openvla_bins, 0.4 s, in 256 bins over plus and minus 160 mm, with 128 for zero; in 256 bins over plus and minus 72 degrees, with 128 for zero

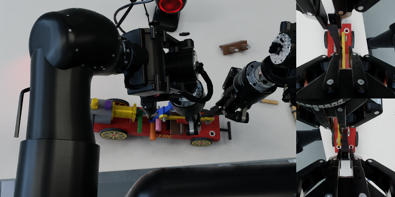R 176 21 818, -30 39 87, 2 -91 42, 18. L 120 53 842, 27 42 87, -4 90 -42, 15. Camera 883, 16 -42 -89

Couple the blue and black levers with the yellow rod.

128 127 128 128 128 128 52 127 131 131 127 127 127 38
